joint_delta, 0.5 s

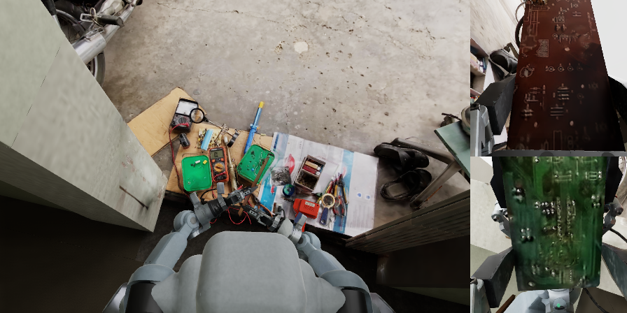R joints -74 58 -6 83 81 -12 -57, 309 12 289, 44 87 23, 35 7 -93, 76. L joints 74 -64 -6 -89 -75 21 42, 378 -34 311, 47 -87 12, -35 -6 94, 76. Camera 31 17 1516, 36 2 -93, 3 -100 -1

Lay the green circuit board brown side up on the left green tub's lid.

R497499501500501502500526 L500500500500500500500459
